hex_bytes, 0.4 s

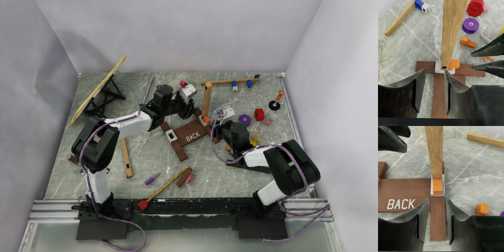R 123 869 534, -46 24 86, 88 -1 47, 29. L 32 814 585, 80 32 50, 53 -1 -84, 32. Camera 963, 1 86 51, 100 -1 0

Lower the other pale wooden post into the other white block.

8098C87CB78F57584FAA66956B97148D965A65B89F
